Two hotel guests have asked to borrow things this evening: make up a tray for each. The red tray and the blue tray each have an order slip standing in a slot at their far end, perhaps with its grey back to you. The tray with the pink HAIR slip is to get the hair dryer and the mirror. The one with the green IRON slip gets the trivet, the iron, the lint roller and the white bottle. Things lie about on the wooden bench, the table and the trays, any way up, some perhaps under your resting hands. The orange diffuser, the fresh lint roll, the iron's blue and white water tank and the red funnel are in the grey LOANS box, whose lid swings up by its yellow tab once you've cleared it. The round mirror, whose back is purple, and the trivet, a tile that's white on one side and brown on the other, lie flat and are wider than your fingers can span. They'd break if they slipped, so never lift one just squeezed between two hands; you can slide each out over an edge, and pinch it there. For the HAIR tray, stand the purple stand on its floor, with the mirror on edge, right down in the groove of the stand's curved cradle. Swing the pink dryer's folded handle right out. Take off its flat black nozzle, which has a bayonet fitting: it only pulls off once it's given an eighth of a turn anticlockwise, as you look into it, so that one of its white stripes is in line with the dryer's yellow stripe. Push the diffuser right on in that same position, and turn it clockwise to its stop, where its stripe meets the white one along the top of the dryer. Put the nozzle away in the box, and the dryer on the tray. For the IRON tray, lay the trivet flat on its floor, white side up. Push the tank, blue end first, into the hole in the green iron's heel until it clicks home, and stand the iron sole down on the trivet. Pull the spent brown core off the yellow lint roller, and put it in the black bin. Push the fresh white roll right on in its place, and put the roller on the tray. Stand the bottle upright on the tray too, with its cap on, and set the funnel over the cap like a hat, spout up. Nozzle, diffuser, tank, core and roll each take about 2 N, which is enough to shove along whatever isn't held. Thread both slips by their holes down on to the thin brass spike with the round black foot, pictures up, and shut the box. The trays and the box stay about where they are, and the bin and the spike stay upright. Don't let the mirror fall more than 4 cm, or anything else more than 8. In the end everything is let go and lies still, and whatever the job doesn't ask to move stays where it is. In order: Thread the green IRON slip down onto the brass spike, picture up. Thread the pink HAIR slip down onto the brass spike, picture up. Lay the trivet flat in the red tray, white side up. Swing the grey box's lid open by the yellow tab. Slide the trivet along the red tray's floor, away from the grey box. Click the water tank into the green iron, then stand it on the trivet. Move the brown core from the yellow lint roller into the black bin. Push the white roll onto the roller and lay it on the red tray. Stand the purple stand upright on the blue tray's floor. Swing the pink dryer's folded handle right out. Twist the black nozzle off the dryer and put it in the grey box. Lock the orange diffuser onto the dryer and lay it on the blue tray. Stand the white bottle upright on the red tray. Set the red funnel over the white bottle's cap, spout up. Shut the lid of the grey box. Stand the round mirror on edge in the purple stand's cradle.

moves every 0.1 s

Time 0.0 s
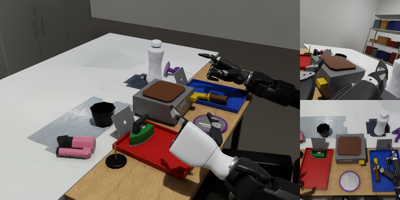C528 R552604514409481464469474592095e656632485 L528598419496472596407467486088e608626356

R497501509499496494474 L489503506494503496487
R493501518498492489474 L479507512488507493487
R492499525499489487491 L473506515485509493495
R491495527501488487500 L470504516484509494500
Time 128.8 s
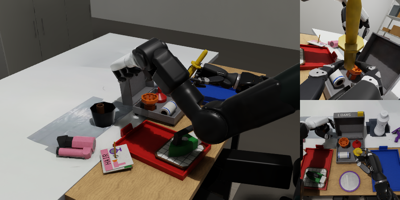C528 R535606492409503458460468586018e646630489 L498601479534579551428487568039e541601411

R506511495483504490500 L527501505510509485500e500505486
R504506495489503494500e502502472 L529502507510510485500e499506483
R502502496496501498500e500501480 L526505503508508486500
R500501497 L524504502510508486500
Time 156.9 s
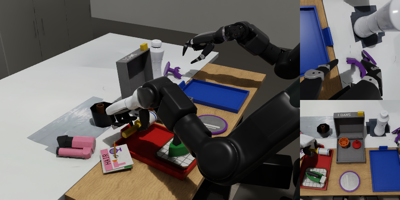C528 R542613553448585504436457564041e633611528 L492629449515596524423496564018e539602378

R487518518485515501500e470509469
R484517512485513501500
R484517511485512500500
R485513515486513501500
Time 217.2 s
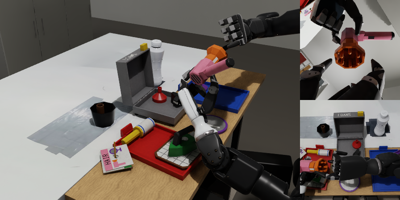C528 R549568452423518438542442430070e615578544 L537578437528408528424496565041e589630371

R509486527498501499500 L504502506496499507500
R506491532495502496500 L509503512492498515500
R499498533490503492500 L511502515491498518500
R495504533487504489500 L510501515491497518500
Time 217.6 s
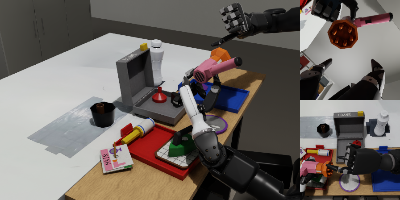C528 R551563462424516438537431437070e622576549 L540580442544418538423488563041e586629371

R492508533486506487500 L510501515491497518500
R492508532485506487500 L509501514492496518500
R493508531485505488500 L509500514492496518500e492499508
R493509531485505488500 L509500514493496518500e494500510
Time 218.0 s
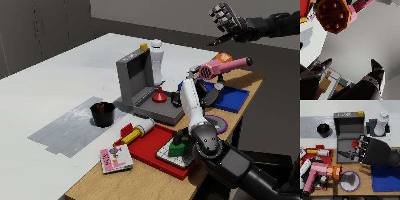C528 R548565473422516439520414453070e628580550 L544582448560438551424476561041e581628372

R494508531485506487500 L507499513494495517500
R495509530485505487500 L508499514494495517500
R495510531486505488500 L507499514495495518500
R495510531486506488500 L507500514495494518500e495501514
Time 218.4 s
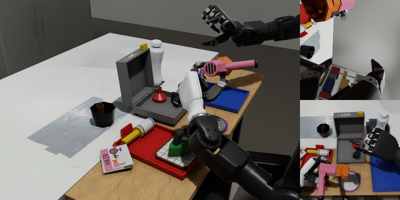C528 R545567485421516441501404472070e634584550 L548583453569460561428463558041e579628375

R495510531485506488500 L506500515495495518500e496501517
R495510531485506488500 L506498515497495518500
R495512532485506488500 L506498515498496519500
R495513532486506488500 L507498515498497519500
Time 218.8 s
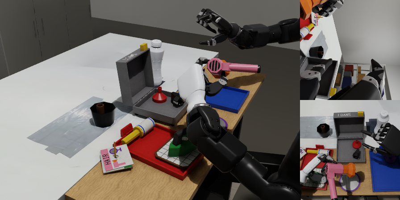C528 R542569497419516444484401496070e639586551 L550585459572483568435448556041e577628380

R495514533486505488500 L506499516498497519500
R494514533486505488500 L507499516498498520500
R493515534485505488500 L507499516499499520500e492498519
R494516533485505488500 L507499516500499520500e491497517
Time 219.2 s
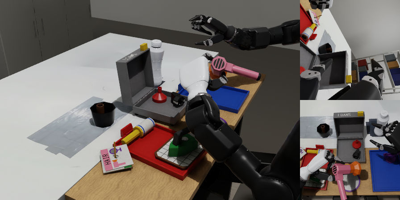C528 R539574509418517445468407520070e642587551 L552586465571507570451433556041e571625382

R493517534486505488500 L505498517502499519500
R493517533486505489500 L505498516502500519500
R492517534485505489500 L507509511498504524500e403420442
R492518533485504489500 L505512511497504526500e427431475
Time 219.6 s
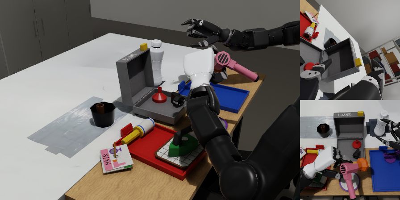C528 R536581522417518446456421542070e644588551 L555586472567520572468421552041e550611370

R496512521492502493500 L501508506497502518500
R495512520492502493500 L501500509501502514500
R493514524487503491500 L503499512504502516500e476475511
R494511520492503494500 L502499509503502511500e479476508
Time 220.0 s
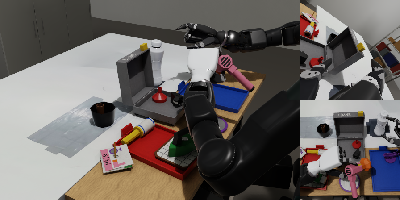C528 R533587532417520447449434555070e644588551 L557588475564533570488415551041e538599371

R494511519492502494500 L500498510503502512500
R491515522487502491500 L500500513504502517500
R493512519492503493500 L501498510503501511500
R492510518492502494500e495507495 L503496510504502511500
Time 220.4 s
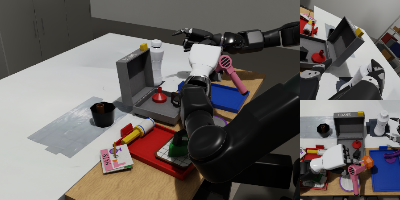C528 R531593539418521446444448565070e643589550 L557589478558542570505413548041e534594375

R490514522488503491500e492507494 L504499512506503516500e487483515
R492513518491504493500 L503498510504502510500e486480512
R493516516492503492500 L502498510504503511500
R490519521487503490500 L503499512506504516500
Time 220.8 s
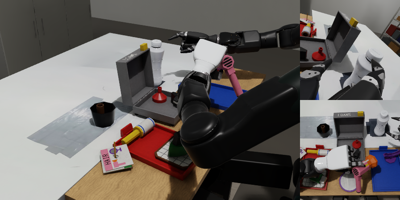C528 R528599546419523446441466574070e640591549 L559590482552548570524412542041e530589380

R492514518492503493500 L501498509505502511500
R491510517493503494500 L503497509505503509500e490483513
R490512518490503492500 L504500510506503512500e488479514
R491512518492503493500 L502500509505502512500
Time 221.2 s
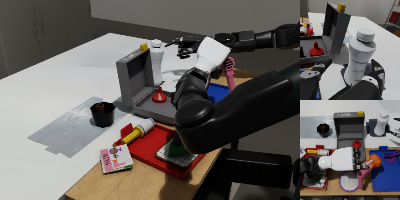C528 R526606554419525446442483580070e636590547 L561591485548551571539415535041e527585385

R492508514494502495500e488502495 L501497508505502510500
R492507512493502495500e488501495 L501498507504502509500e493484511
R493508511493503495500 L501498507504502507500e492481512
R494506508495502496500 L500498506503502507500
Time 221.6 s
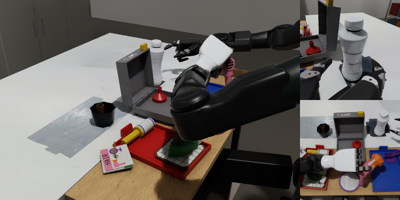C528 R524611558420526446443495582070e632591546 L561592487544553572549418530041e525580388

R495503507497501497500 L500497505503501506500
R495502506498501498500 L499497504503501504500
R497499504 L501498505504502506500e494484510
R498498501 L502500507504502508500e494481513
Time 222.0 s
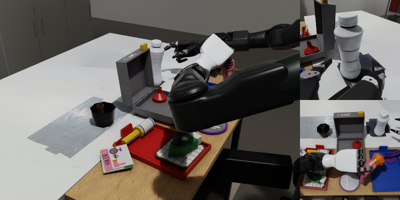C528 R523612560420526446444499583070e630590546 L562593488542554573556421526041e524577391

R499498501 L502500508505503511500
R499498501 L502498508505503509500
R499498501 L501497505503501504500
R499497501 L500496503e498494504
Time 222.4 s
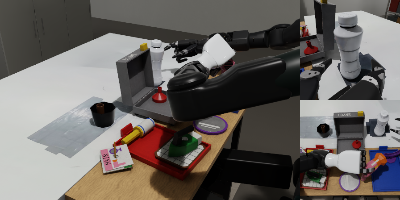C528 R523612560420526446444499583070e630590546 L562593490538555574564426522041e523574394

R499498501 L499497501e498494502
L500497501
L499496501
L499496501
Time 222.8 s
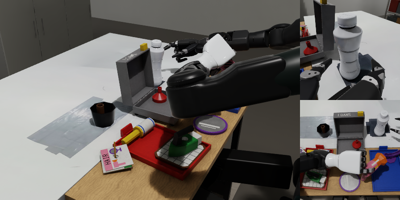C528 R523612560420526446444499583071e630590546 L562593491538555574565427522041e523573394

L499497501
hold
hold
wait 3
L503502504503503508500
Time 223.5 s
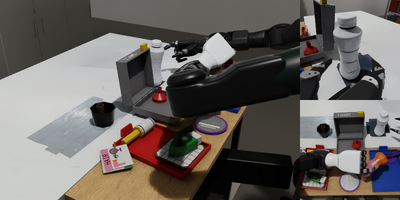C528 R523612560420526446444499583071e630590546 L562593491538555575566427520041e523572395

L505505508506505515500
L507506512506506518500
L507506513506506518500
L506506512506506519500
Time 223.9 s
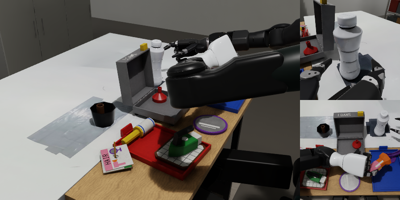C528 R523612560420526446444499583071e630590546 L564596494530556577583444509041e523570401

L506506512506506519500
L506506512506506518500
L506507512505505518500
L506508512505505519500
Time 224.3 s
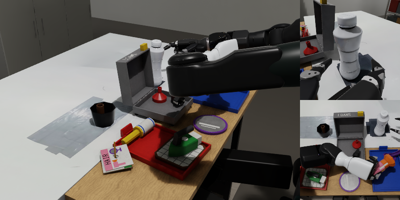C528 R523612560420526446444499583071e630590546 L566599498521557580594467498041e523567407

L505508513504506520500
L505508513504506519500
L504507513504505519500
L505508512503505520500
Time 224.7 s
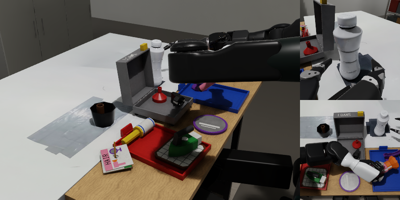C528 R523612560420526446444499583071e630590546 L568603502513557581599494489041e524562413

L505509512503505520500
L506509512502506520500
L506509511501506520500
L505509512501506520500
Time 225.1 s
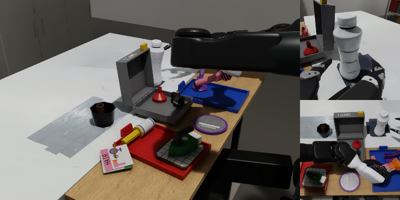C528 R523612560420526446444499583071e630590546 L569607506504556583596521482041e526557420

L505509512501505520500
L505512512501505520500
L505513511500506521500
L503519509500504515500
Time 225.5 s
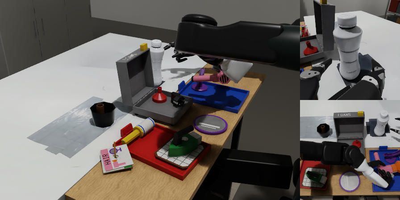C528 R523612560420526446444499583071e630590546 L570612510495556583586545475041e530553428

L500521508501502508500
L498522506500500504500
L498515503
L499512502
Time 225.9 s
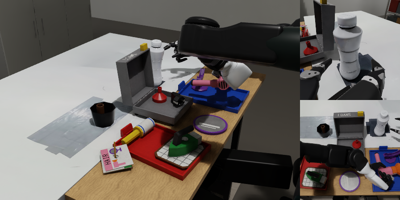C528 R523612560420526446444499583071e630590546 L570618511493556583583550474041e532555431

L498511502
L497512502
L499511502
L498510502
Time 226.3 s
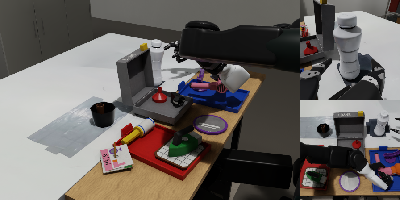C528 R523612560420526446444499583071e630590546 L569622512492555583583550474041e532558432

L499509501
L499509501
L499509501
L499506501
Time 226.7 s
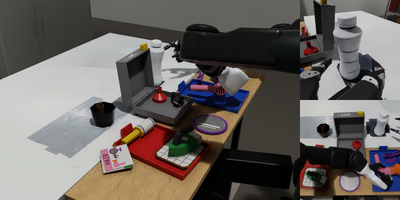C528 R523612560420526446444499583071e630590546 L569624512492555583583550475041e533560432

L500503501
hold
hold
hold
hold
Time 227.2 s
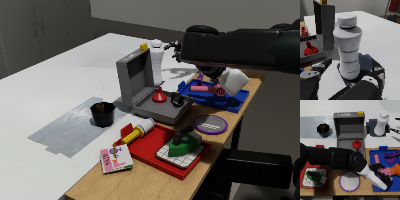C528 R523612560420526446444499583071e629590545 L569625512492555583583550474041e533561432

R492503494 L499506502501500501500
R483506488 L498512502502499501500
R477506482 L499514501
R474505480 L501514499
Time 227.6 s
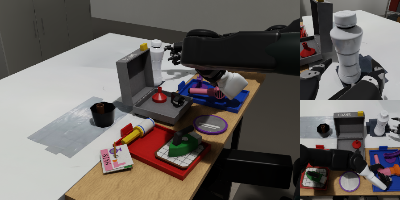C528 R517614557420526446444500583071e624591542 L569629513492554584582551475041e533563432

R476504482 L501510500
R478504483 L500507501
R483502486 L500503501500500500526
R487501490 L500501500500500500526
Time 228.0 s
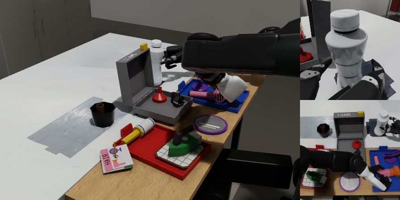C528 R510616552420526446444500583071e617591538 L569631513492554584582551476051e534565432

R493499495 L500500499500500501514
R497499498 L500499499
L498500499
L497500499
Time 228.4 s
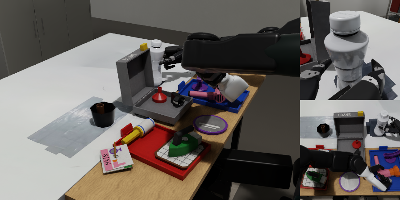C528 R509616551420525446444500583071e616591537 L570630513492554584582551475057e534565432

R499500500501500500494 L497500499
R499500500501500500494 L498501499
R500499500501500500488 L498501499
R500499500500500500488 L498501499
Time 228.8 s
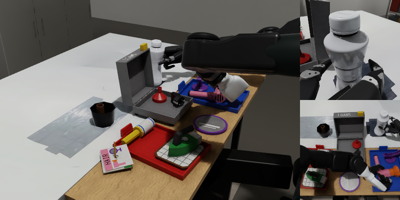C528 R509616551420526446444499583061e615591537 L570630513492554584582551475057e534565433

R500501501500500500488
R500501500500500500488
R500500500500500500488
R500500499500500500488
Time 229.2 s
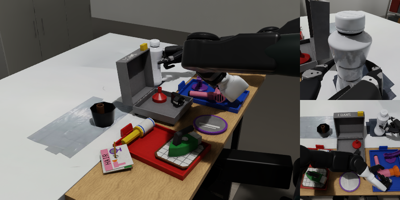C528 R509616552420526446444499583051e615591537 L570630513492554584582551475057e534564433

R501501500500500500494
R501500500500500500494
R500498501500500500494 L500493496
R500494501500500500504 L500486492
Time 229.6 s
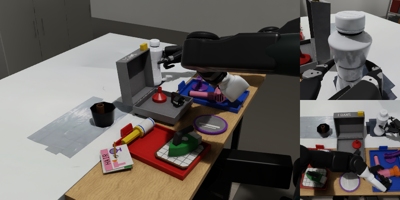C528 R509615551420526446444499583051e616590537 L570629512492554584582552475057e533563432

R501487502 L499482490
R501479503 L499480490
R501475504 L500480489
R500473504 L500480489
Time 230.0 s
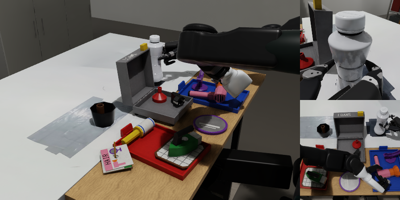C528 R509610550421527446443500582051e618589540 L570623507492554584582552475057e530558429

R500480504 L499487494
R500489504 L498495498
R500496504
R500498503
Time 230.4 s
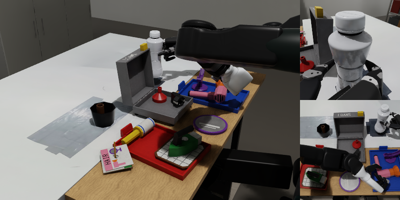C528 R509606551420527446443499582051e618587541 L570620506492553584581552475057e529556427

R500498502e501503498
R500498502
hold
R500502497
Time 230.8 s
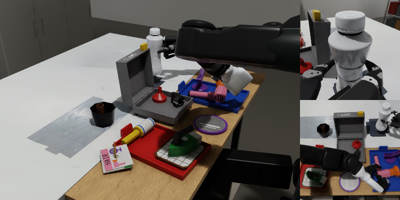C528 R509604553419526447445498583051e618587541 L570620506491553584582552475057e529556427

R500501498
hold
hold
hold
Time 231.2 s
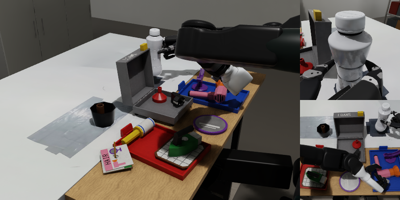C528 R509605552420526447444498583051e618588541 L570620506491554584582552475057e529556427

hold
hold
L496497493501496493500
L492494486501491486500
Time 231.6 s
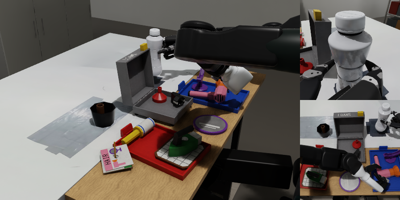C528 R509605552420526447444498583051e618588541 L569619505492554584585547478057e528557424

L488494481502488484500
L488495480502488484500
L489495479502489483500
L488495479502489483500
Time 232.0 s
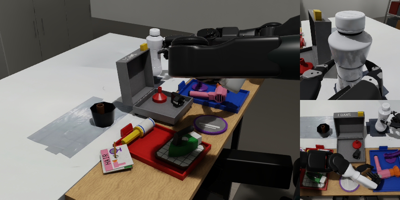C528 R509605552420526447444498583051e619588541 L565616498491554584596527493057e524562412

R508495489503501500500 L488496479502489483500
R517490479506502499500 L489496479503489483500
R523487473508501500500 L490496479503489482500
R526490476508501500500 L490497478502489482500
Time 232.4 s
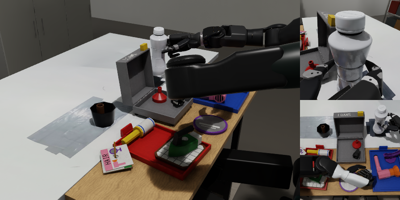C528 R514600542419530450446493584051e626590544 L561613491492553584600502508057e522567398

R524492475507500500500 L490497477502490483500
R522492473506499501500e519493513 L491497477503490483500
R519493471504498501500e515489512 L492498477503490483500e508525461
R518492472504497501500 L493499477503491482500e511528461
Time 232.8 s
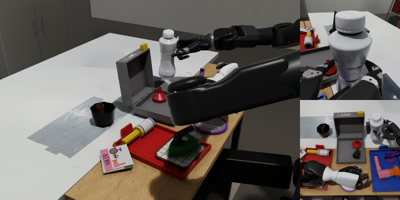C528 R521599530420533450444487582051e632589547 L557610484493551586596479521057e523574385

R514489472502495503500 L493500476503491481500
R512492468500494503500 L493500476503490482500
R509496467499493503500e500493504 L494499477503491482500
R507498466499492503500e496491504 L495499477503492482500e519525466
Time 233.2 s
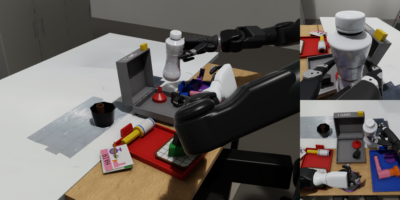C528 R526597517424531443437486576050e633588548 L554609476495549587584455530057e527581373

R503495467499492503500 L495500477504491482500e522528465
R499489466499492504500 L496501476503491481500
R496491463498492504500 L497502476503491481500
R494493460497491503500e480492496 L496499478503491482500e524520471
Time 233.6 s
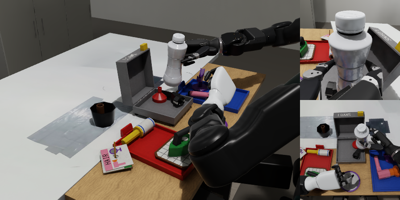C528 R526596504429527435430486570050e630588547 L552607468496546589566434537057e534588362

R492494460498491502500e476487496 L496499479503492482500e526522472
R489492464500492503500 L497501478502492481500
R486490465499494503500 L497502479502491482500
R486494463499493501500 L498499480502491482500e526515476
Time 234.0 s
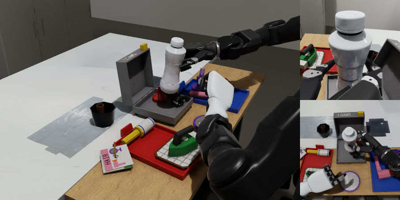C528 R522594490436525427423486563050e621585544 L549606460497544590542419541057e542594353

R486496461500493500500e469486488 L498498481502492482500e528516477
R485496462500494499500e467482488 L497499481502491482500
R483492463501494500500 L497501481501491482500
R482490463500494501500 L496500481501491482500
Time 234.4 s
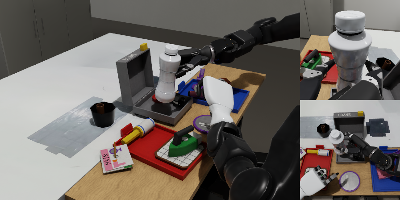C528 R517595477442527423418487556050e611582539 L548605454498542591515411542057e551598345

R483495462500493499500 L495499482501490483500e529511481
R484499461500493498500e469484479 L495498482501490483500e533514482
R483499462500494498500e469482478 L497498482501490482500
R482496462500494499500 L498499482501490482500
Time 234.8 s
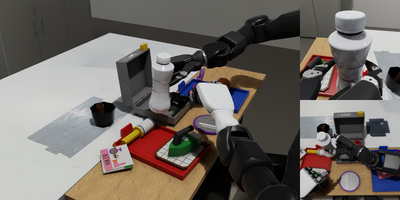C528 R511597464450529418414492550050e601579531 L545603447495543590488410542057e560600338

R482495462499493499500 L496498482501489483500
R485499460498492498500 L495498482501490483500e533511488
R485501461498493498500 L495498481501490483500e538514489
R485502461498493498500e477492468 L495498480503489483500
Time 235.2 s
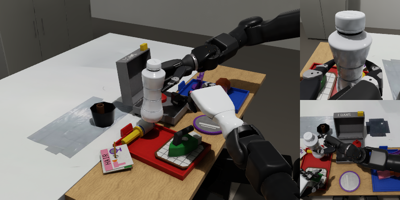C528 R504598451459529414409496542050e592578521 L542602440493543590462416537057e570603333

R486506462498493498500e479494467 L495499478503489483500
R487507465499493499500 L494500477502488483500
R492512476499496499500 L494501474502489484500e538507491
R496517487 L494501471503490484500e543507491
